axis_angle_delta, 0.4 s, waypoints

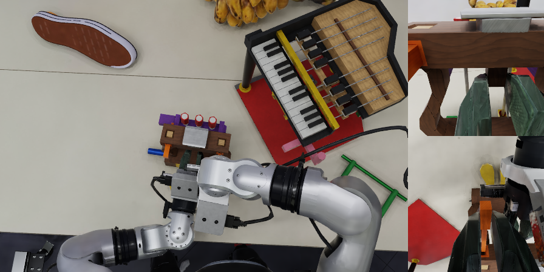R 242 15 167, 11 0 -99, 18 98 2, 9. L 323 53 128, 98 -19 0, -19 -98 0, 14. Camera 87 38 933, 31 0 -95, -2 -100 0

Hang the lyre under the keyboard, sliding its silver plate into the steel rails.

right position: 0.8 -0.2 -0.1; rotation: -0.45 -0.04 0.89 0.3; gripper: 0.0
left position: 0.0 0.2 0.0; rotation: -0.11 -0.04 0.99 0.7; gripper: 0.0
